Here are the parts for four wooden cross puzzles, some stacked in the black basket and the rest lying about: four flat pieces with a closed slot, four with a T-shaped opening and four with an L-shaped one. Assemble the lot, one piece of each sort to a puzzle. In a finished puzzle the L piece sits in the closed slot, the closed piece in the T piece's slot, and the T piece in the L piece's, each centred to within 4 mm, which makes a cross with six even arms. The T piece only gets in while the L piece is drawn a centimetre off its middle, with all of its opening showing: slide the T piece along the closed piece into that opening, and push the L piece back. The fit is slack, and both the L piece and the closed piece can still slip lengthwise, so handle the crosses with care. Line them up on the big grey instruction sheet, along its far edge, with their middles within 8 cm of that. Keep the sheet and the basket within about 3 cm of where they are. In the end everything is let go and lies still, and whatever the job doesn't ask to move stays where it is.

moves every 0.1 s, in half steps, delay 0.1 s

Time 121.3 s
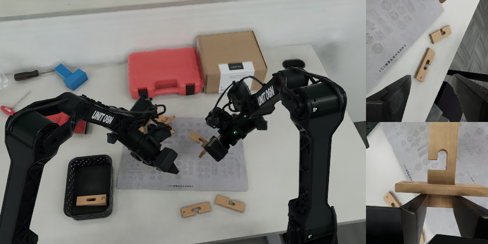C556 R526705367449586496553535577028 L495703346561576476555438444042

R537508528468504517490 L517542472522524524500
R522504516481502512490 L517538472522524524500
R508502503494500503490 L517538472520522524500
R496502498 L519538474520524522500
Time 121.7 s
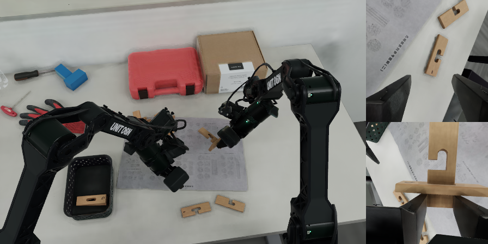C556 R532707371442580482551552569028 L498711340543588479553457427042

L519540474522524520500
L517538472522524520500
L515538471522524520500
L510522485515516514500
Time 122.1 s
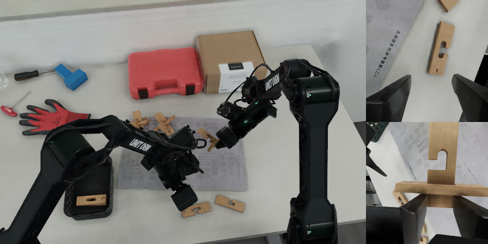C556 R531707371443580482551551569028 L501717335528595485545473415042

L509520487513514511500
L509520489513514511500
L510522483513516511500
L507512491507510507500
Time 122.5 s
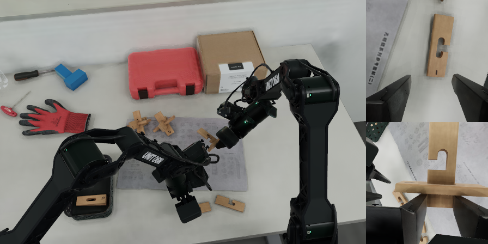C556 R532707371443580482551551569028 L503723331516598493535488407042

L505510494508506505500
L505512492508508505500
L505512490507508507500
L505510494505508507500
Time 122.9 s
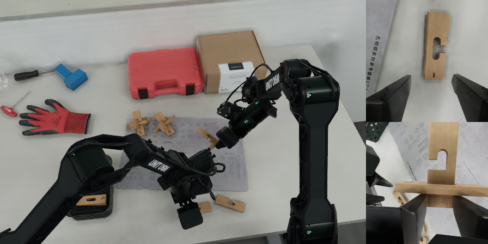C556 R532707371443580482551551569028 L504725330512599497531494405042

L505508494506506505500
L505510494506506505500
L505510492506506505500
L504506496504504502500
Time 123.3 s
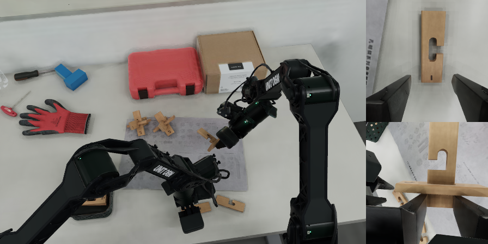C556 R532707371443580482551551569028 L505727328509600500526498404042

hold
hold
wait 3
L502512500
L500522500
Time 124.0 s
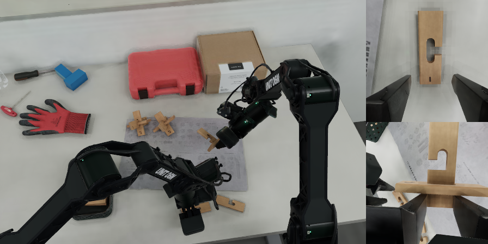C556 R532707371443580482551551569028 L505728328507600502525500403042

L502524500
L502520500
L502514502
L502512500
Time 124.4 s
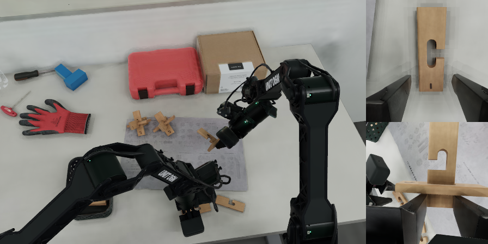C556 R532707371443580482551551569028 L505732328507600502525500403042

L502512498
L500512500
L500512500
L500508500
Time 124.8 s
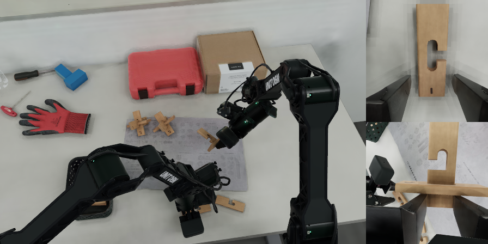C556 R532707371443580482551551569028 L505734328507600502525500403042

L502502500500502500460
L500500500500502500460
L500500498500500500470
L500500498500500500473
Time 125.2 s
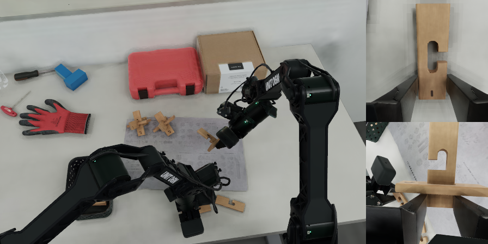C556 R532707371443580482551551569028 L505735328507600502524500403028

L500500498500500500473
L498500500500500500473
L498502498
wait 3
L500476498
L498454500502498500490
L497436508511492493490
L495430514518486486490
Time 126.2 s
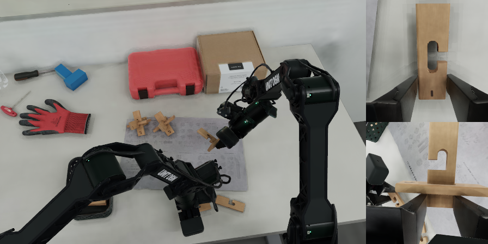C556 R532707371443580482551551569028 L505731328507600502524500403028

L497448512515488487490
R491500491 L497456512518484486490
R482500482 L494452516522480482490
R465500464 L494450520524476476490
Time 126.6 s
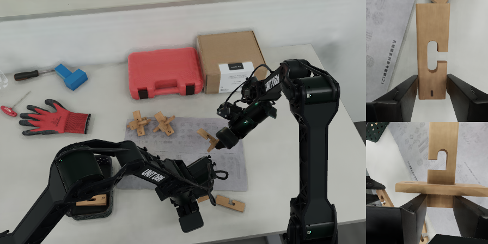C556 R531707369443580482551551569028 L504719331517597517535510407028

R454500455 L494452521525478474490
R447500450 L492460517520478476490
R447500448 L496462516518480478490
R460500460500500502490 L497472512514484483490
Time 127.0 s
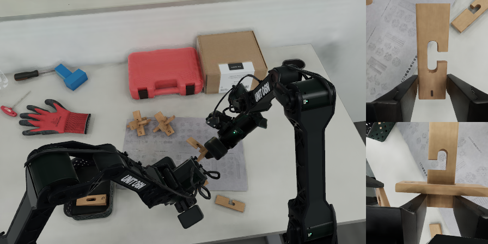C556 R522707361443580483551551569028 L503710335528589536551518416028

R480500480 L497468514514484479490
R496500496 L494462518517480476490
L496460522517478472490
L500464524515478471490
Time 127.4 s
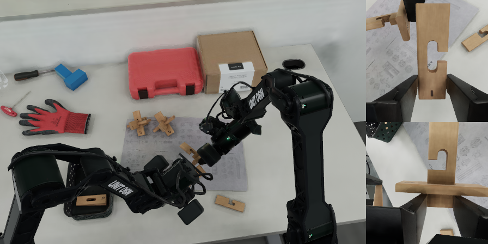C556 R518707357442580483551552569028 L503703338535580549564518425028

L501478514510486481490
L504492517505492488490
L508500519505496492490
L510502521505496492490
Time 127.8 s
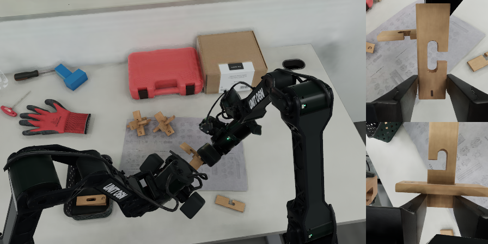C556 R518707357442580483551552569028 L503700342540571558572514433028

L509502515503496494490
L509500513502496496490
L507500511502496496490
L507500511503496494490
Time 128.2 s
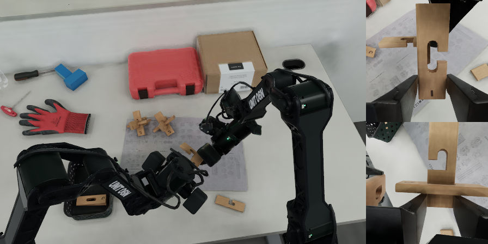C556 R518707357442580483551552569028 L505700345540569560574514435028

L505500511
L505500511500498496490
L503500506
hold
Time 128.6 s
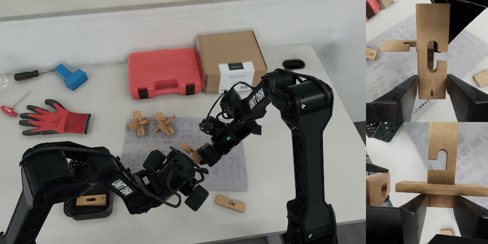C556 R518707357442580483551552569028 L506700347541567562576512436028

hold
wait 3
L501502508502500498490
L502506516504502496490
L505508515
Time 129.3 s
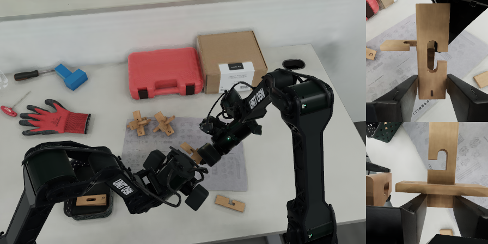C556 R518707357442580483551552569028 L506701347541567562576512436028

L505508509
L504506504
L502506500
L502508496
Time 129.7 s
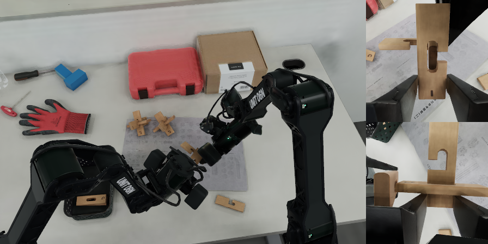C556 R518707358443580484552551569028 L506703349542566562576512436028

L500508496
L501510494504500496490
L498512496507502495490
L500512500513502489490
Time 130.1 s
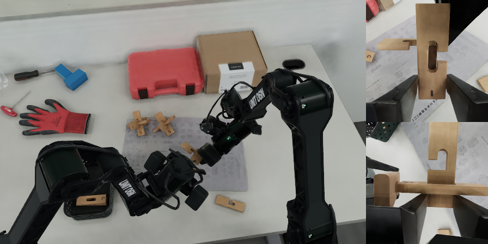C556 R518707358443581484552550569028 L506704349543564564576512436028

L502510504520504484490
L503508506522504484490
L503506508520504484490
L503506506518502486490
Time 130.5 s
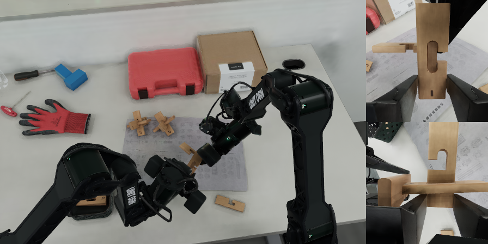C556 R517707357442580483551552569028 L507706349551552569576511436028

L503502508509500491490
L505500509
L503500506
hold
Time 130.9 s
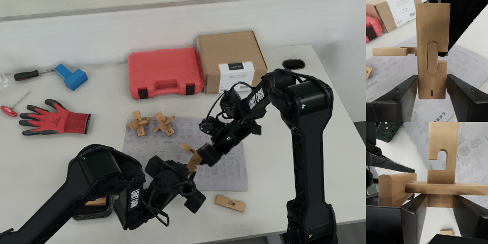C556 R518707357442580483551552569028 L508707351554543572576511436028

hold
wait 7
L496500504498500504490
L491498511495498508490
L488502517495498506490
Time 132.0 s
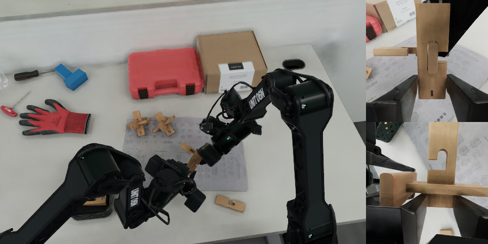C556 R518707357442580483551551569028 L508707352554545571576511436028

L492504519
L496502516
L499504510
L501506510
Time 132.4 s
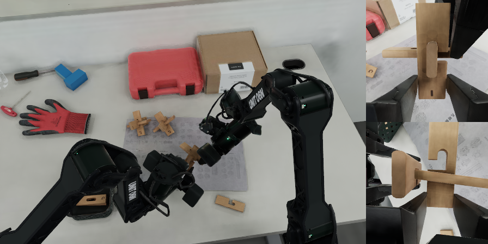C556 R518707357442580483551552569028 L506707355552547571576512437028

L501504506
L504504504
L505504507
L503504506
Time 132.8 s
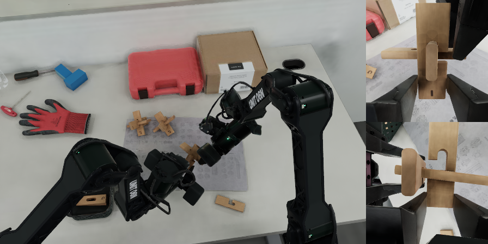C556 R518707357442580483551552569028 L507708356552547571576512436028

L503504506
L503506506
L504506504
hold
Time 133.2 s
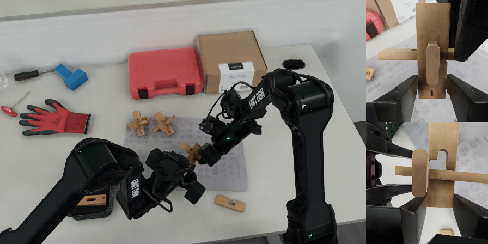C556 R518707357442580483551552569028 L508709357552547571576512436028

hold
hold
hold
hold
hold
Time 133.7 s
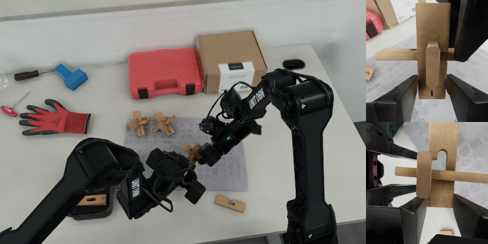C556 R518707357442580483551552569028 L508709358552547571576512436028

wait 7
L504504504500500504490
L507506511497500506490
L507504509
L505502509
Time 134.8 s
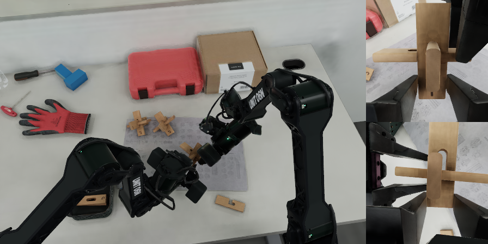C556 R518707357442580483551552569028 L508710359551549571576513436028

L507504509
L505504509
L501502506
L498502504
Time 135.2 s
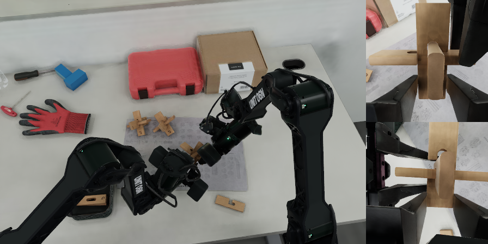C556 R518707357442580483551552569028 L509711360551549571576513436028

L493500507
L491498507
L493498505
hold
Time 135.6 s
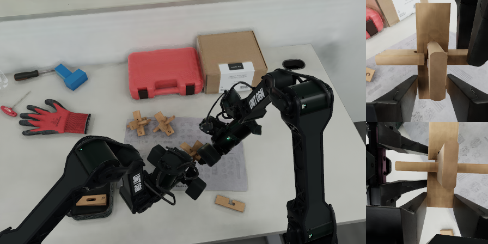C556 R518707357442580483551552569028 L508711361551549571576513436028

hold
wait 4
L500500498500500500514
L500500500500500500514
L500500500500500500512
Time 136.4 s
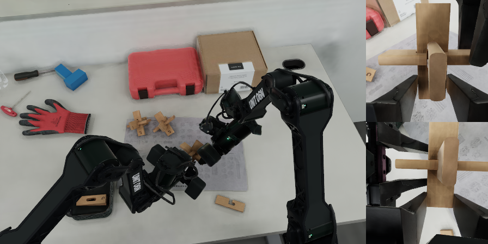C556 R518707357442580483551552569028 L508711361551549571576513436033

hold
hold
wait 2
R500502516505496486490 L487490485
R501504528509494473490 L475482467
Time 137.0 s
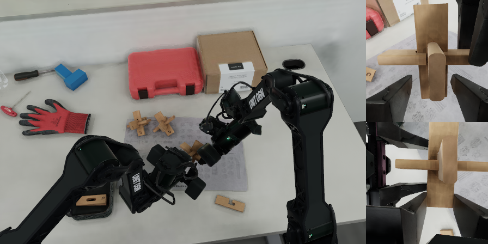C556 R518707358443580483551551569028 L507711361551549571576513436040

R501504534513492469490 L460478458501500506500
R501504530511492473490 L448480455501500512500
R499504526510492477490 L450482459501500514500
R501504530513490473490 L445488470498502524500
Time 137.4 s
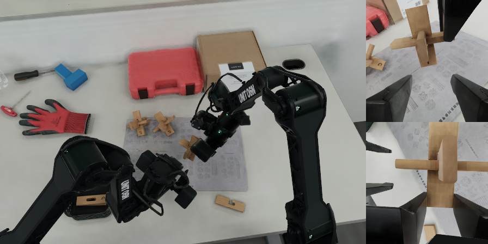C556 R518707364461591487555535575028 L499706353549551571575517436040

R502504536515488469490 L434492479496504536500
R502504524510492479490 L455496489497502526500
R500502524510492479490 L457500490497504526500
R501504530515488473490 L443500490495506532500
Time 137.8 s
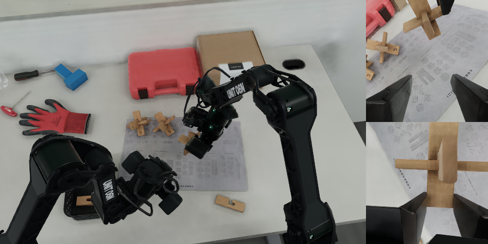C556 R518708369477597492555519581028 L489704349540561569569529434040

R500504540519484468490 L429504489490508539506
R502506538519482468490 L429504487488510539506
R502502538519482468490 L427506487484512537500
R502502538519482470490 L425510486482512536500
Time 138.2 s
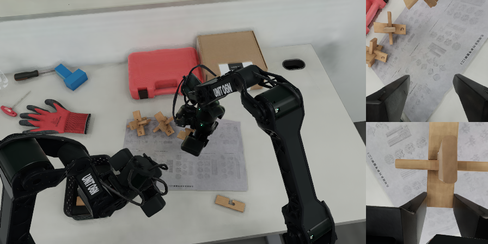C556 R518709376496600501549501587028 L478704347528572563559539429045

R502500524512490481490 L454506493488508521500
R500502522512488483490 L457508492486508519500
R501504528514484477490 L443510490484512522500
R500502522512488481490 L452508493486510519500
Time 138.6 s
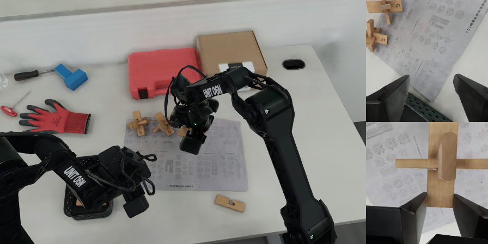C556 R518709382513598513537483591028 L465706345517584552545540420046

R500502522514488483490 L451510489484510517500
R501502526516484481490 L442512492480512516500
R500502524514486483490 L446512493482512516500
R502500524512486483490 L451514491481514512500
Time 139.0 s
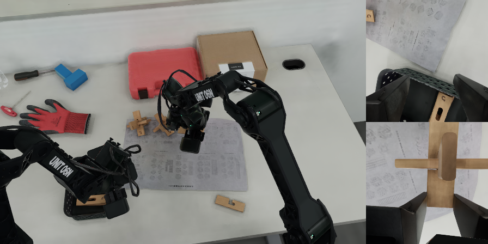C556 R518710387524594525524470592028 L453708342510591539533534412046

R501502526514484481490 L441518490479514512500
R500502524514484481490 L445518490481512510500
R498502524514484483490 L447520489479512508500
R499502526514484483490 L441522490475514506500
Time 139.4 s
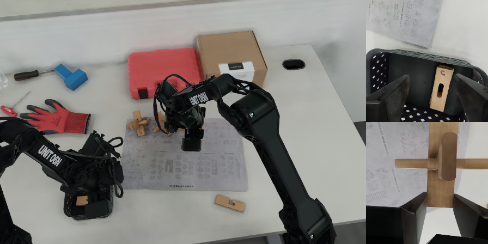C556 R518710392531588536510460591028 L443711340506596526523524406046

R502502524514484483490 L440520492478514504500
R500502524514484483490 L441522490478514500500
R500504524514482485490 L439524490476514498500
R500506522514482485490 L441524490476514496500
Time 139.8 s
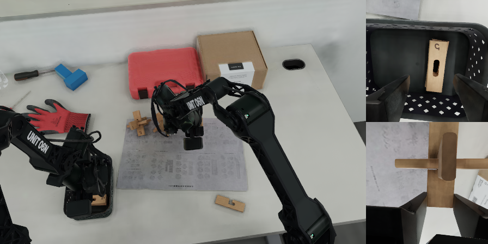C556 R518710396535581546497452588028 L432715339505599511515510402046

R501504512507490491490 L466514495486510499500
R500514518511488487490 L490504499
R497522526516482485490
R498520522513482487490
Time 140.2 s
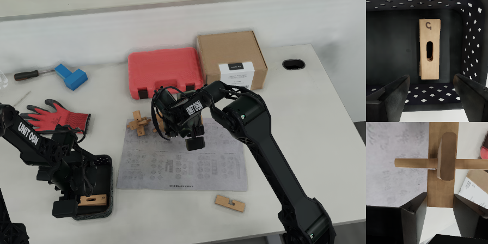C556 R518713401537573557482445582028 L425718337508600500508499400046

R501520510505490492490
R500520504
R500520502502498498490
R500514502
